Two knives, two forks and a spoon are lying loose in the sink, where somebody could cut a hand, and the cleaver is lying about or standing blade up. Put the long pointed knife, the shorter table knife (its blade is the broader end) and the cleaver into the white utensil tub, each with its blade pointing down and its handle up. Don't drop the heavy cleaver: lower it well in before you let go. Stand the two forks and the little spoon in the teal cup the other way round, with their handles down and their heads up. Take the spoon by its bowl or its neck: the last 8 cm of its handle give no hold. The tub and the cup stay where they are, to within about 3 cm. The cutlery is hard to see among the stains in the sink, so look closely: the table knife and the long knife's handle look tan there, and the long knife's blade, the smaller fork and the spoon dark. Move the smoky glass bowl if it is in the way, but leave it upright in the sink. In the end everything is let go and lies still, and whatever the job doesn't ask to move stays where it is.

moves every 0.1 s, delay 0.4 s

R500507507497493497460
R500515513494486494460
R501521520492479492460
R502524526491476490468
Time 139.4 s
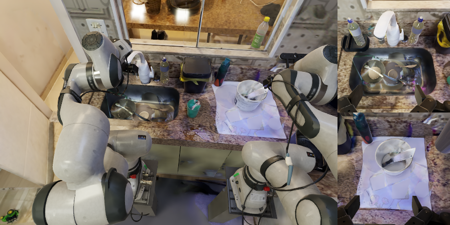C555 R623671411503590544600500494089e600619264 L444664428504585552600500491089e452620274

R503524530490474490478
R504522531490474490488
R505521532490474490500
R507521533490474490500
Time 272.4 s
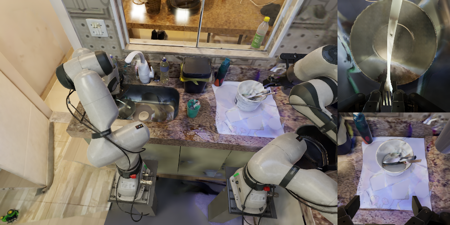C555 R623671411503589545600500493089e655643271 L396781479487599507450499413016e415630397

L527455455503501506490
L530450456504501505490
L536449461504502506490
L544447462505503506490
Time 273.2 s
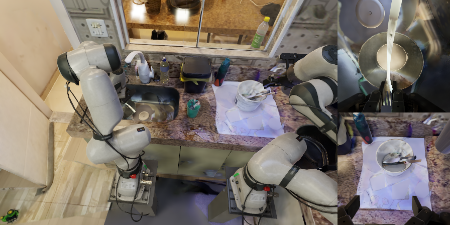C555 R623671411503589545600500493089e655643271 L411767465482597517443503418016e429613388

L554446488506501514490
L553448490508501515490
L553449490510501516490
L552450490511500516490
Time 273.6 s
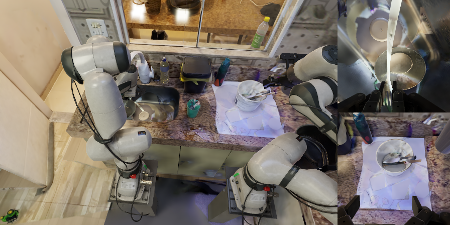C555 R623671411503589545600500493089e655643271 L429754462477595521439503421016e441603378

L552451489513500516490
L551451489515501517490
L550451488517501517490
L550452487518501517490
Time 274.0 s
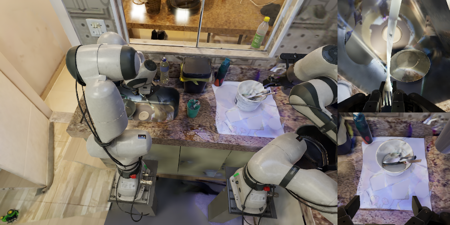C555 R623671411503589545600500493089e655643271 L448740462466590527436499423016e450597367

L550451487520501517490
L550450488521502517490
L551449489523502517490
L552449489524503517490
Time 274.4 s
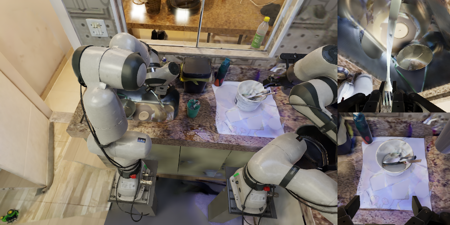C555 R623671411503589545600500493089e655643271 L466728460454581537434498425016e457595359

L552450488525503516490
L554452487525503516490
L555455486525503515490
L557458486525503515490
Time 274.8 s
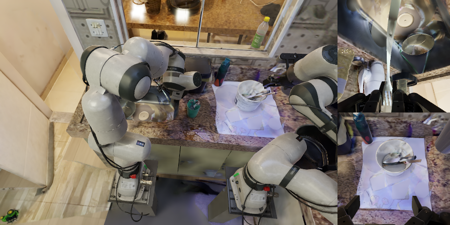C555 R623671411503589545600500493089e655643271 L483716455443565550433498426016e462594353

L554465487523503513490
L551472489522503512490
L546477491520502511490
L546484491521502511490
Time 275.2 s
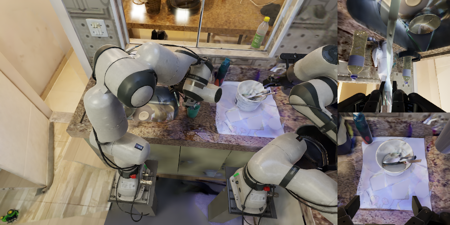C555 R623671411503589545600500493089e655643271 L500700448435539565430502429016e469595353

L547489490521502510490
L545493491520503509490
L538511493517502507490
L531525497514502505490
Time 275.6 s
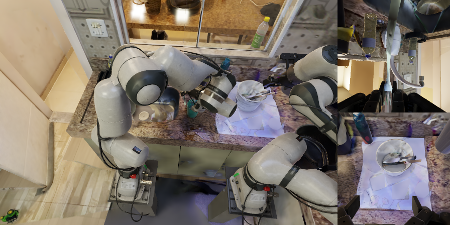C555 R623671411503589545600500493089e655643271 L512693443433520572427504432016e477599359

L523532501512501503490
L516538504510501502490
L511541506508501501490
L509543506507501499490
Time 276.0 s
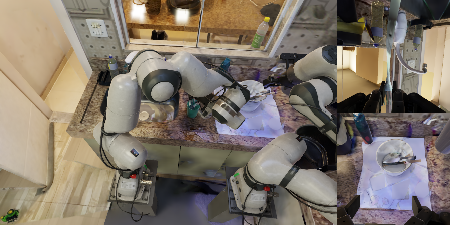C555 R623671411503589545600500493089e655643271 L524694438434502575425505434016e489608367

L508533506507501499490
L508523505507501499490
L510518505507502499490
L510515505507502499490
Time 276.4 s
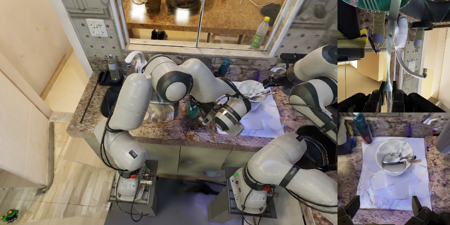C555 R623671411503589545600500493089e655643271 L525706438434499575425505434016e497617373

L510513505507503500490
L510509505507503500490
L509507505507503500490
L509504505506503499490
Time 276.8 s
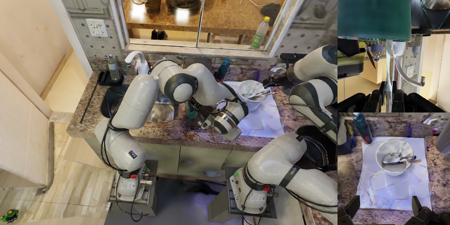C555 R623671411503589545600500493089e655643271 L525717438433499574426506433016e502624377

L509503505506503499490
L508502505506503499490
L508500505507503499490
L508501505507503499490
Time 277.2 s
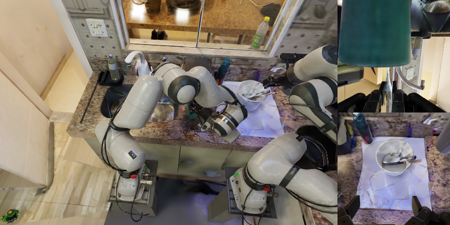C555 R623671411503589545600500493089e655643271 L525722438433499574426506433016e504628378

L508502505506503500490
L509500505506503500490
L509497505506503500514
L509495505506503499512
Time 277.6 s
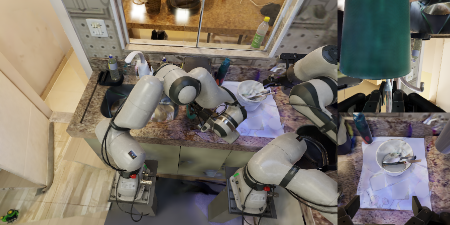C555 R623671411503589545600500493089e655643271 L525725438433499574426506433016e505630379

L508495506506503499512
L508495506506503499500
L508495506506503499500
L507495504505503499500
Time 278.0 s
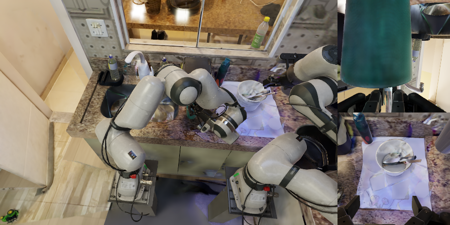C555 R623671411503589545600500493089e655643271 L525726437433498574426506433021e506631379

L505496502504502500500
L502497500
hold
hold
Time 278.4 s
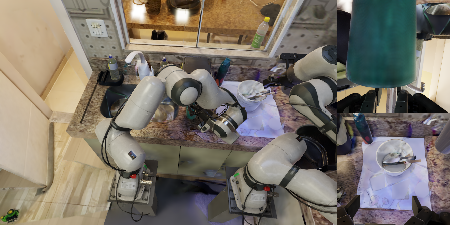C555 R623671411503589545600500493089e655643271 L527726439434497575425508434029e507632379

hold
hold
hold
hold
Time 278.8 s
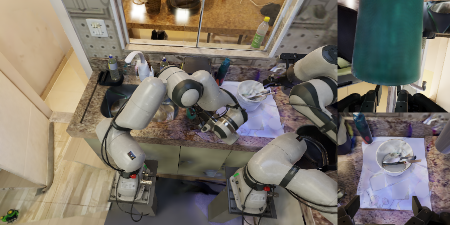C555 R623671411503589545600500493089e655643271 L528725439435494576424510436029e508632378

hold
L506498493
L512496485
L520476475
L525457467
L524439465
L521425468497498500500
L512440478496498500500
L503461487496498500500
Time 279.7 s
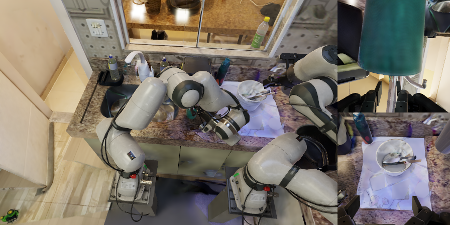C555 R623671411503589545600500493089e655643271 L531722436436493576424511437029e508631376

L495482494496498501500
L491496496497498502500
L490502497497499502500
L491503497497499502500
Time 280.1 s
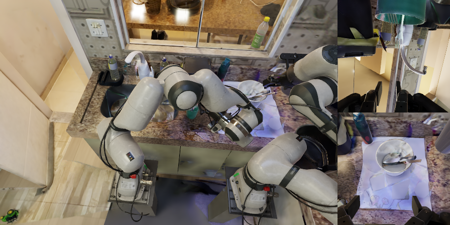C555 R623671411503589545600500493089e655643271 L539705429436493576424513437029e507625370

L493501498497499502500
L496499499
L499498500
L500497501
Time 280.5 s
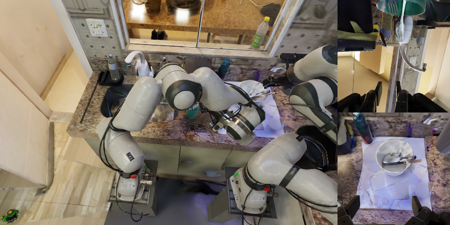C555 R623671411503589545600500493089e655643271 L539702428435494576424512436029e506622369

L500497501
hold
hold
hold
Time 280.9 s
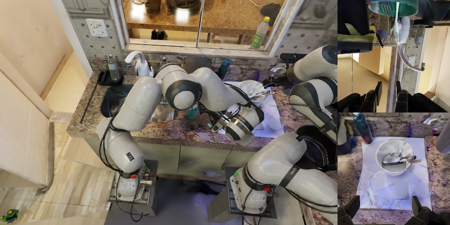C555 R623671411503589545600500493089e655643271 L537703427434494575425509435029e505622369

L501502500
L501502500
hold
hold
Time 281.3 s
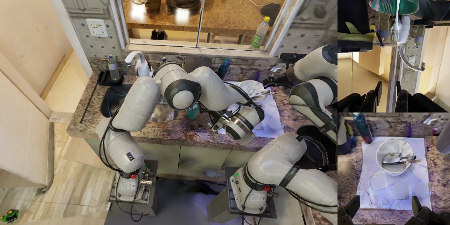C555 R623671411503589545600500493089e655643271 L537702427435495575425510435029e505621368

hold
hold
hold
hold
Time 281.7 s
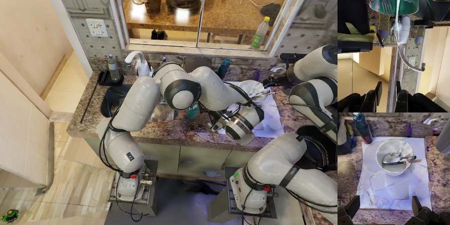C555 R623671411503589545600500493089e655643271 L537702427435495576424509435028e505621368

hold
hold
hold
hold
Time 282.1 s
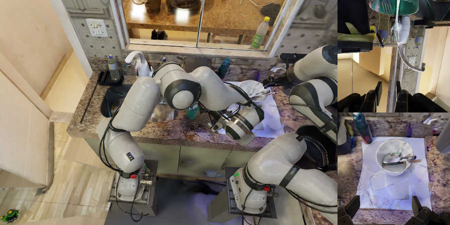C555 R623671411503589545600500493089e655643271 L537702427435495576424509435028e505621368

hold
hold
hold
hold
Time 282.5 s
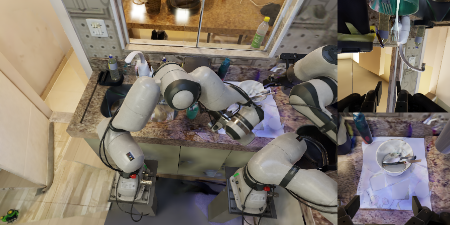C555 R623671411503589545600500493089e655643271 L537702427435495576424509435028e505621368

done
